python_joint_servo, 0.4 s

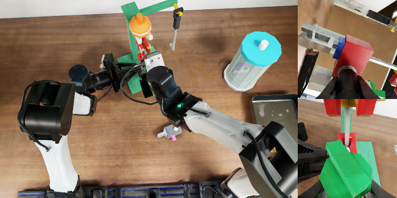R joints 39 91 49 9 18 10, 382 -3 169, 82 28 -50, 33 -94 2, 33. L joints -7 122 45 78 64 -112, 404 48 146, 34 -94 1, 36 14 92, 22. Camera -1 5 890, 36 0 -93, -4 -100 -1
right.servo_j([0.682, 1.586, 0.860, 0.165, 0.313, 0.176])
right.gripper.move(0.033)
left.servo_j([-0.131, 2.134, 0.792, 1.359, 1.109, -1.950])
left.gripper.move(0.022)

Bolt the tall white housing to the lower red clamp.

right.servo_j([0.683, 1.586, 0.858, 0.167, 0.315, 0.172])
right.gripper.move(0.000)
left.servo_j([-0.146, 2.135, 0.774, 1.401, 1.077, -1.803])
left.gripper.move(0.000)
